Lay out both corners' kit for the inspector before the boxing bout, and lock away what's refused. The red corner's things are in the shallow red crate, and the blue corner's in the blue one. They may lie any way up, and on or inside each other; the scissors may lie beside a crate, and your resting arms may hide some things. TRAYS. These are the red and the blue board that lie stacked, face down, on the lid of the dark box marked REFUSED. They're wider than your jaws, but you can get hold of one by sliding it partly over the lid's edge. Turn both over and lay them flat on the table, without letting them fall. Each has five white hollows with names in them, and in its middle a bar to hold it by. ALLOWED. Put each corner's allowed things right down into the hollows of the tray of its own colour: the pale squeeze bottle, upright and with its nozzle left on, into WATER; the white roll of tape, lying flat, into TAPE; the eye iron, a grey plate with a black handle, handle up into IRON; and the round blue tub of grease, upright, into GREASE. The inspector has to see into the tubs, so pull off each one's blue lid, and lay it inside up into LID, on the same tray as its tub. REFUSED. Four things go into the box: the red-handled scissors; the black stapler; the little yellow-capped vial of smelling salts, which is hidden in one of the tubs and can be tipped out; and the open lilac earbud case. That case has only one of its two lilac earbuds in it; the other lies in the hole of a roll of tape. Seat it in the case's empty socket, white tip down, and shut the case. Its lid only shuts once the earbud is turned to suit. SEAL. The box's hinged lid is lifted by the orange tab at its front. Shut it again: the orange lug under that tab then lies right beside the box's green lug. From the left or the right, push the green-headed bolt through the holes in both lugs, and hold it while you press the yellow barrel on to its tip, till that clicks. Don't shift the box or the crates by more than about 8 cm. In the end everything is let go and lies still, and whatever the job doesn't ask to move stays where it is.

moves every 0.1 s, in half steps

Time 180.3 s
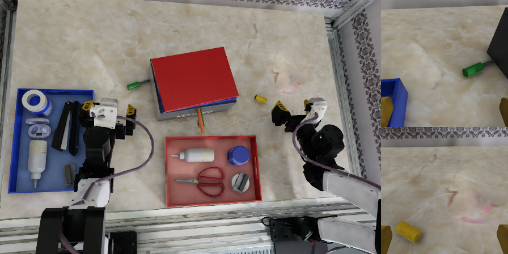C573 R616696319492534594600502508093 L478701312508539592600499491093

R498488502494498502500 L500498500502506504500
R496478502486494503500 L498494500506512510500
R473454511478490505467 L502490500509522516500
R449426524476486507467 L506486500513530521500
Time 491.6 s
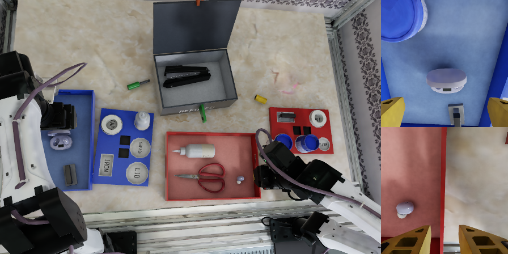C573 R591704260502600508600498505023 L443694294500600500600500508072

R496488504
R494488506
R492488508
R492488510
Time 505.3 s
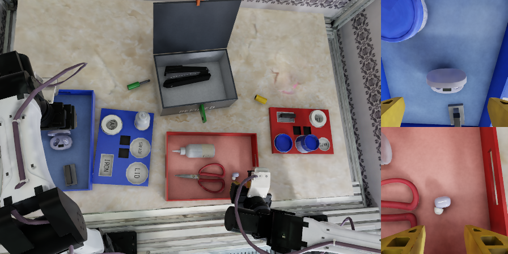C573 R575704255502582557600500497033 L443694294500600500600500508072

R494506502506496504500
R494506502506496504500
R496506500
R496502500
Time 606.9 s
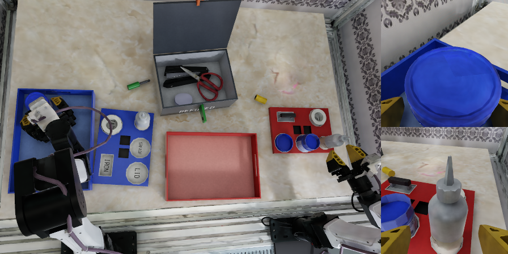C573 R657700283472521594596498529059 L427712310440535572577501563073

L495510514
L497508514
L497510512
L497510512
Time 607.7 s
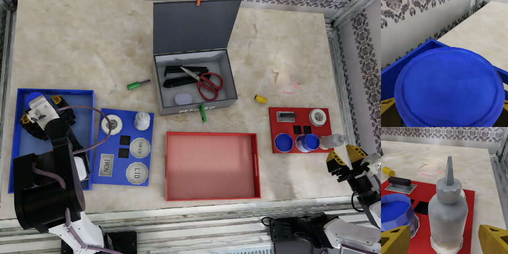C573 R657700283472521594596498529059 L426713311441534573578501562073

hold
hold
R496474502 L500502500500500500460
R492448502500498500500 L500502500498500500460
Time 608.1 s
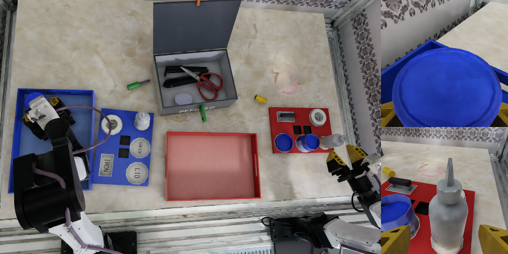C573 R657698283473521594596497528059 L426713312441534574578501562056

R484424503 L500502500498500500460
R480412503 L500502500498500500460
R472416503496498510500 L500502500498498500460
R478446503493500514500
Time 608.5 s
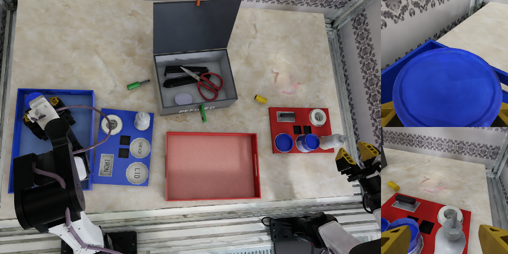C573 R655685283473519594595491529059 L426713312441534574578501562057

R472450503491500514519 L502488500
R462448504491502514519 L500474498
R456430506494502510511 L500462498
R470442507496502506500 L500462496
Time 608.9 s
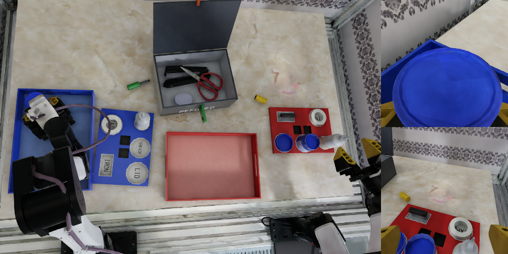C573 R648675283471519594595493531078 L426712311442536573578502562057

R462438506494504510500 L500434500
R446434508491506512500 L498412500
R430424507494498506500 L502406500506510502490
R432424507494490500500 L506412502508520502490
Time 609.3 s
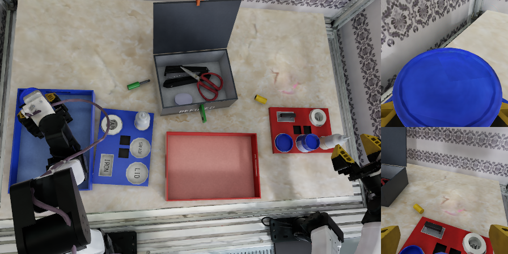C573 R637664284466518592593492535078 L427702312443535574580502560057

R462452508492494504500 L508446500504520502490
R460470508488490503500 L518464495500524502490
R448472506490486502500 L532466491498530502490
R432456505492480496500 L541454488502536504490
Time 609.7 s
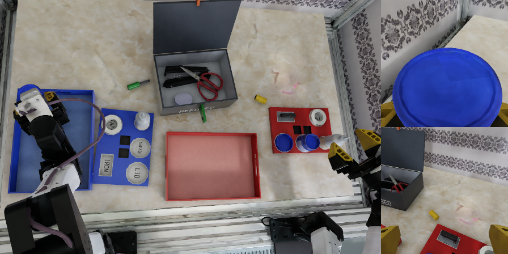C573 R627658284456521588589494546078 L428697312451535580586502551057

R454462504496486494500 L533460487504528504490
R454466506496488494500 L543466484502530502490
R446470506496486494500 L555474478500532502490
R428462507498478492500 L565470473500536502490
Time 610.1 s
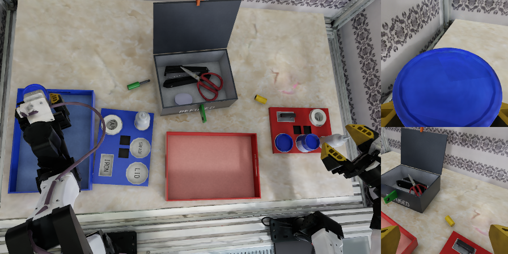C573 R616653284445523580582493557078 L433693310463534586592503539057

R452464506500488492500 L549470478502528502490
R456468510500490492500 L557472479502528502490
R447474512498488492500 L567480473500530502490
R429470513498482492500 L582478466500536502490
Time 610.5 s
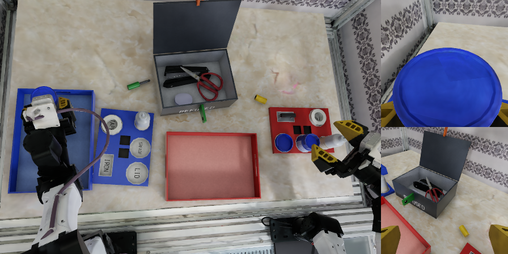C573 R605649283436525572573490568078 L440689307473534590596504527057

R451472514498490494500 L567480475502530502490
R455474518500492492500 L575482475502532502490
R447476518500490492500 L585488472500534502490
R427474517500482492500 L598488462498538502490
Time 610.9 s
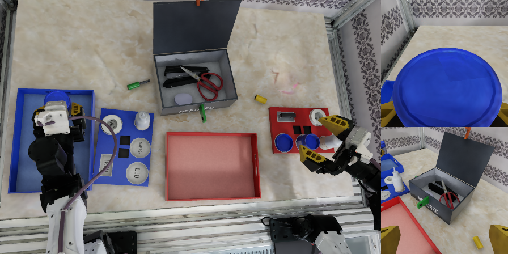C573 R594647283428529563563490577078 L450686305486533593599505513057

R449476516502490494500 L577488471500530500490
R451476520504492494500 L577490469500530500490
R441476519506488492500 L584500466498530500490
R421470518508480492500 L600500458498536500490
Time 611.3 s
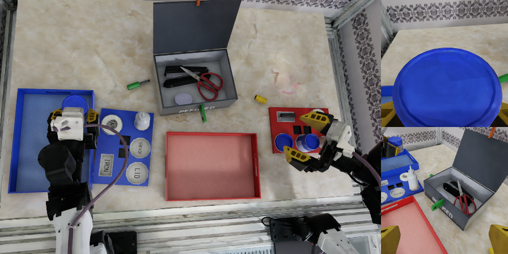C573 R586648284423534554555492583078 L459683302497533595600506501057

R443468519510488494500 L578498467500528500490
R447474524512488495500 L576500467500528500490
R439478521512486495500 L580504464498528502490
R419472518516478497500 L596504458498534502490
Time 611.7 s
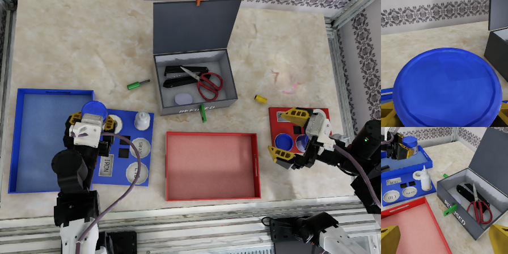C573 R573649284417539541542494591078 L473682298513532594599507484057

R437472519516484497500 L574502465500526500490
R441476521518484497500 L572506467498526500490
R435478523518482497500 L576512463498528500490
R419484520518474497500 L592510460498532502490
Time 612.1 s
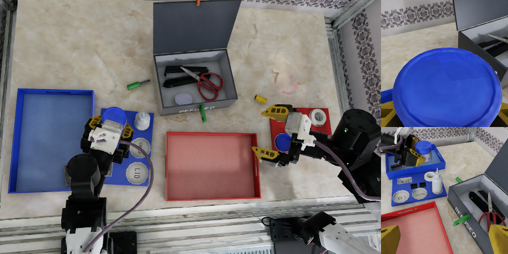C573 R563650284414541530530493595078 L485681294526533591595507470057

R439484519516482499500 L568506467500524502490
R439490517518480499500 L565508469500524502490
R431490513518474501500 L565510469500526502490
R419494512518468501500 L580510466502530502490
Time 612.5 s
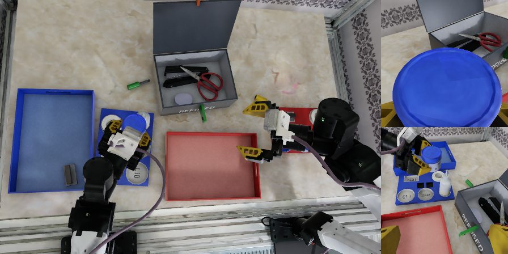C573 R554654285413545521519492598078 L497682291540533586589507456057

R413510510514464499500 L584512466502534502490
R416518506514460499500 L584514468502536502490
R424514503514464501500 L571514473502532502490
R432528499510462500500 L571510479506534500490
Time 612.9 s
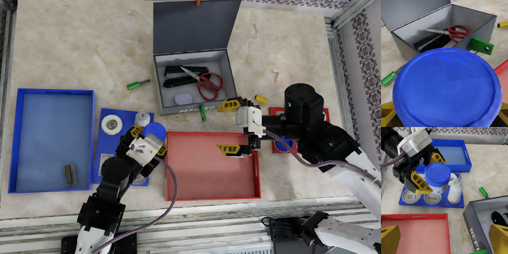C573 R544659286412547508504491600078 L508686287551538577581507442057

R438536495508460498500 L569500485510536498490
R442538493508462498500 L565494487514536497490
R454542490506464498500 L556486493516534495490
R467536486504468498500 L546478496518532493490
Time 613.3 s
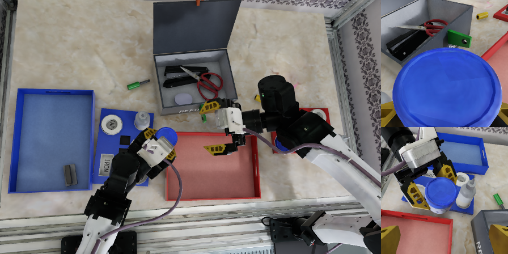C573 R536667286414550493486490599078 L517691285562541566571507430057

R472528489504474500500 L540476500518528493490
R474522489504476500500 L536472502518526493490
R476520489504480502500 L530466503518522493490
R478516491502482502500 L526462505518518493490
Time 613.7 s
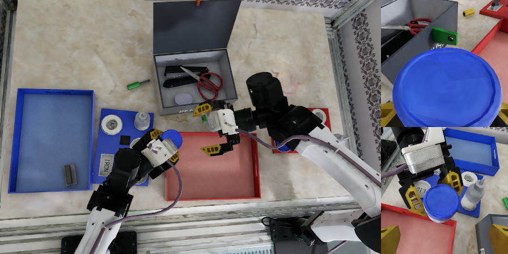C573 R534671286415551486478490597078 L520694284569541560563506423057

R480516491502484502500 L524460507518518493490
R480516493502484502500 L524462509516516493490
R482516491500484500500 L522468509514516493490
R482516491500486500500 L518470507514516493490
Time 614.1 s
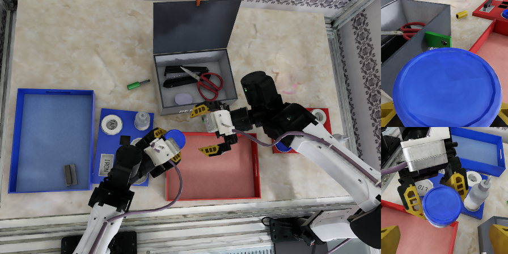C573 R533674286416552482473489596078 L522694284572540556559507419057

R484510491500488502500 L514468507514512493490
R486506491500490502500 L512464507514510493490
R486502493500492502500 L512462507516508493490
R486502493498494502500 L512464507514506493490
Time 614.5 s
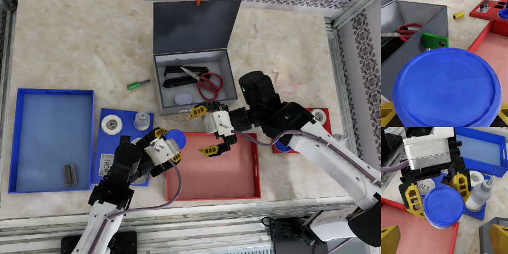C573 R533674285417552481471489595078 L523694284574539555557507418057

R486504495498494502500 L510466506514506493490
R486504495498494502500 L508472506510504494490
R488504495 L506478504508502496490
R494500496 L502488502
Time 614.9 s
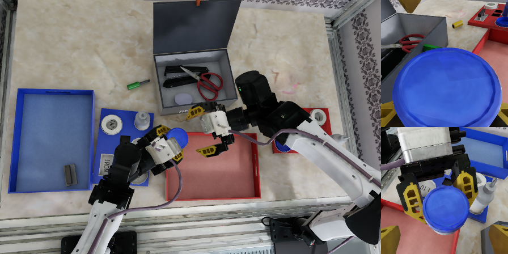C573 R532675285417551479470490595078 L524690285576535555555510417057

L500494500
hold
hold
hold
hold
